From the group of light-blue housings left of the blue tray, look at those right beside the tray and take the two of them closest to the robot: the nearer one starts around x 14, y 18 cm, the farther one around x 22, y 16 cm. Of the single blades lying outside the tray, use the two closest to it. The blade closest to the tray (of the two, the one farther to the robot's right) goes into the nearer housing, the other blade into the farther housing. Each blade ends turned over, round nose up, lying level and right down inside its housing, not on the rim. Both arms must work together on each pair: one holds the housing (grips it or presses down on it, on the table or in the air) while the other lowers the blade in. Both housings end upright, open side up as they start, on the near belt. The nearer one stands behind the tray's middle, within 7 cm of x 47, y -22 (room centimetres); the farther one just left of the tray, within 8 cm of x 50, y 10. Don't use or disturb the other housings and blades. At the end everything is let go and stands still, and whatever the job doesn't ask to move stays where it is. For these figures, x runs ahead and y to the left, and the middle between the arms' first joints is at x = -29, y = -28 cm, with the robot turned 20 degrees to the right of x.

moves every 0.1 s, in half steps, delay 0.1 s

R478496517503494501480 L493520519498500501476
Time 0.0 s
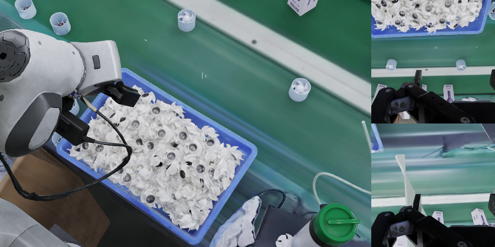C566 R612711262525589539420497560087e514665149 L468708367527588538420499559088e390663241

R453492535506486501480 L486540538495500503476
R438490545507482500483 L484552553493500504479
R442490540506484501493 L486546552494500506488
R447492539506484501500 L484542546496500505500
R446492542507484503500 L483546547495500503500
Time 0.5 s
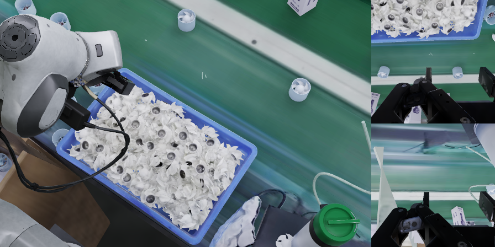C566 R599708272518587546412493547067e518667144 L464719378524591533419499559064e395655250

R446492542508484502500 L484548546495500503500
R445492540507484500500 L485548547494500506500
R443494541507484500500 L485546547494500506500
R443494541506484501500 L485546547495500503500
R446494542506484501500 L485544547495502503500
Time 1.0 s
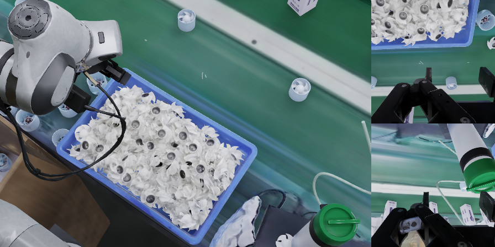C566 R584706283510584553406490533067e525666141 L460732390520594529419499559064e402645264

R447494544506484501500 L485544547493502504500
R446496545508484502500 L485544550493500504500
R444496543508484502500 L487544549493500504500
R446498542506484501500 L487544546495500503500
R446498542506484501500 L485542547495500503500
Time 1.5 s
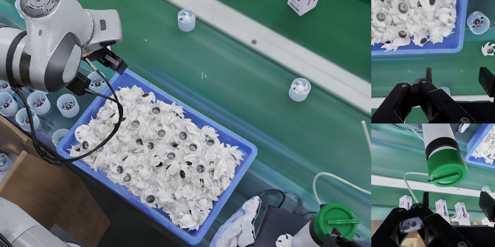C566 R569705293500581559402487518067e534662142 L456744402516596523419499559064e411640282

R446498545506484501500 L485544550493500504500
R444500543506484501500 L485546550493500504500
R444500543506484501500 L488544551493502504500
R446498545508484502500 L485546547495502503500
R446502545508484502500 L485544547495500503500
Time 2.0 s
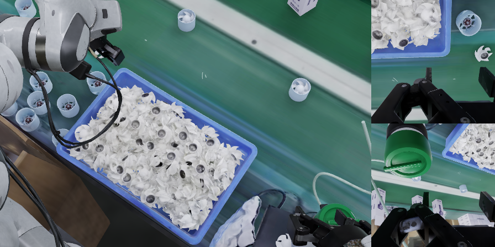C566 R555705304490577563401486502067e543656147 L451756414512598518419499559064e423639300

R444504543507482503500 L485544547495500503500
R444504543506482501500 L487544549493500504500
R447502544507484503500 L485544550492500503500
R447504544507484503500 L485546547492500503500
R446506545508484502500 L484544549493500504500
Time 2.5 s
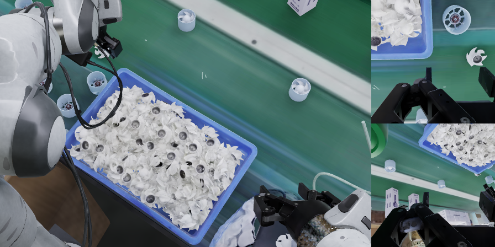C566 R540707315479574565402485486067e552649157 L447768426508599512419500559064e436644317

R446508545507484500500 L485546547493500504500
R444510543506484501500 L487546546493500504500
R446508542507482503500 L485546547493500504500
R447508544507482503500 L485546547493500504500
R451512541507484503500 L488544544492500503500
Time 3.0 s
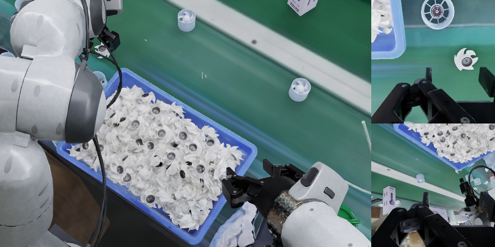C566 R525709326468569565406485470067e559643172 L443780438503600506419499559064e445653332

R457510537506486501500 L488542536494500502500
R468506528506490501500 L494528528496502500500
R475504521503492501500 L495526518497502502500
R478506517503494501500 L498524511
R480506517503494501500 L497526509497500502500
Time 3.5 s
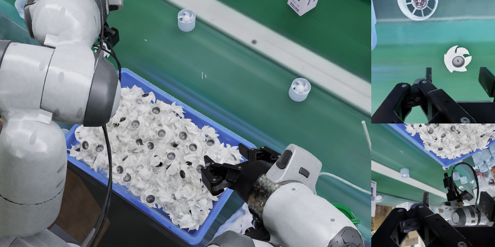C566 R517711332462567564409486461067e562640183 L441788444501600502420500559064e449661341

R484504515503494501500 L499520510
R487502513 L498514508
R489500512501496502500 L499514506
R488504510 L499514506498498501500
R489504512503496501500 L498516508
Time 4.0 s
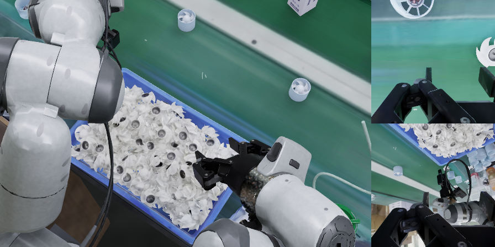C566 R513712335459566563411486457067e562639188 L440792445500600501419500559064e449664344

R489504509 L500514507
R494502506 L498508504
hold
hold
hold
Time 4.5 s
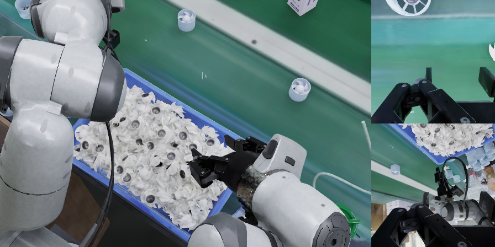C566 R512713336458565563411486456067e563639190 L440794446500600500419500559064e450666346

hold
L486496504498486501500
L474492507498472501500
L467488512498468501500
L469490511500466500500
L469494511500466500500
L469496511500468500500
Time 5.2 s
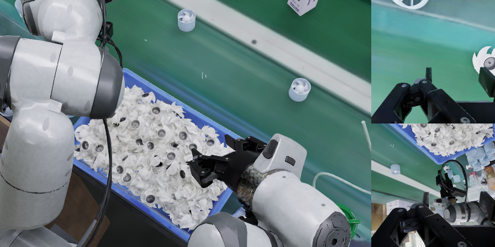C566 R512713336458565563411486456067e563639191 L432792449500600500405500532064e449667347

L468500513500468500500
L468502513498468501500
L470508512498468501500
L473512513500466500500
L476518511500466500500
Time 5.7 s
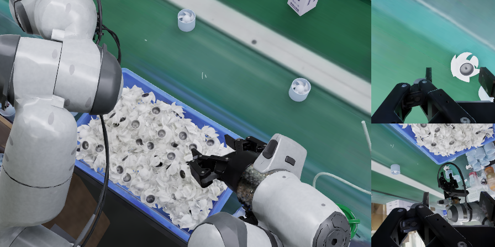C566 R512713336458565563411486456067e563639191 L424793452500600500400500501064e448671350

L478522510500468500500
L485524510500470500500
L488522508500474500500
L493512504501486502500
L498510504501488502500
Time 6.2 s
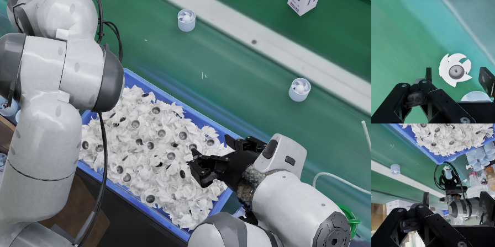C566 R512713336458565563411486456067e563639191 L420799454500600500403500477064e448675353

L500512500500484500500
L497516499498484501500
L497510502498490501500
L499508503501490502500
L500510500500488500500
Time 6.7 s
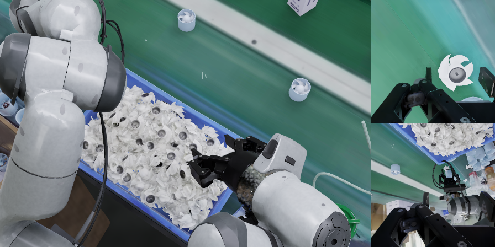C566 R512713336458565563411486456067e563639191 L420802454501600500406500465064e448677355

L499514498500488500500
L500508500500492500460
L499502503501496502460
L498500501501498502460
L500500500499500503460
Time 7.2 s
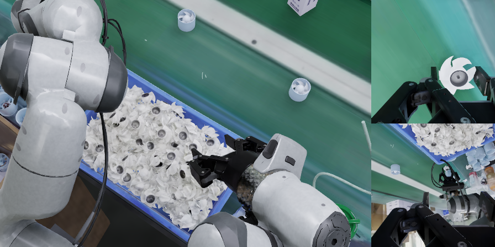C566 R512713336458565563411486456067e563639191 L420804454501600500408501460043e449678355

L499500498498500501460
L499498498498500501460
L497498499500498500460
L498500501500500500460
hold
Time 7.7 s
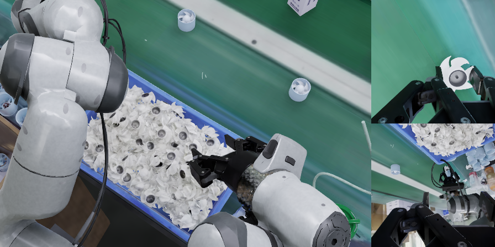C566 R512713336458565563411486456067e563639191 L420804454500600500409500459040e449678355

hold
R484504513503494501500 L502490499501502497490
R467510523503490501500 L502480499500504493490
R461516532504490502500 L509460480499508484490
R465514530506490501500 L514448462499512477490
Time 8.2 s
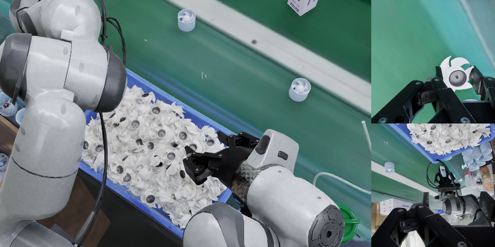C566 R506715340455564562414487451067e562639197 L421800453505600499407504463040e447675353

R465510527506488501500 L517446449500514474490
R466510529504488502500 L519452448500514474490
R465512530504488502500 L520458446500514474490
R465512530506488501500 L520458446500514474490
R464512528504488502500 L522456445500514474490
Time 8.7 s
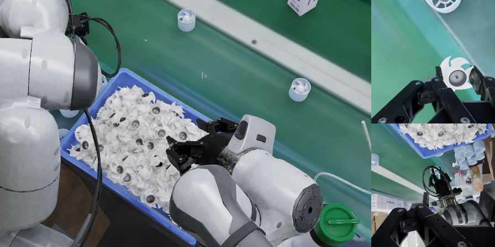C566 R497718347448561560420489441067e556639208 L425787440528596496407526475040e438662345

R462512529504488502500 L520456446500514474490
R465512530504488502500 L520456446502514473490
R464512528504490502500 L520456446502514473490
R464512528504488502500 L520458446500514474490
R464512528506488501500 L521458448500514474490
